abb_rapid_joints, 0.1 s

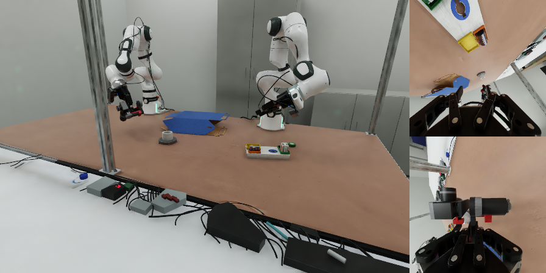R joints 5 11 16 -132 81 149 -20, 535 -244 160, 24 66 -71, -42 -59 -69, 13. L joints 15 4 11 -135 -56 104 -17, 465 536 208, 15 -83 -54, 94 -4 33, 65. Camera 1665 804 487, -85 -41 -32, -43 90 0
T_ROB_R: MoveAbsJ [5.1,11.0,15.5,-132.1,81.2,148.7,-19.5], vmax, fine, tool0;
T_ROB_R: g_MoveTo 12.6;
T_ROB_L: MoveAbsJ [14.6,4.4,11.4,-134.7,-56.4,104.0,-17.3], vmax, fine, tool0;
T_ROB_L: g_MoveTo 65.0;

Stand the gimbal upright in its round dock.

T_ROB_R: MoveAbsJ [4.3,9.9,16.4,-131.7,87.1,141.5,-26.8], vmax, fine, tool0;
T_ROB_R: g_MoveTo 0.0;
T_ROB_L: MoveAbsJ [13.1,2.8,9.3,-138.1,-63.6,104.2,-6.5], vmax, fine, tool0;
T_ROB_L: g_MoveTo 65.1;
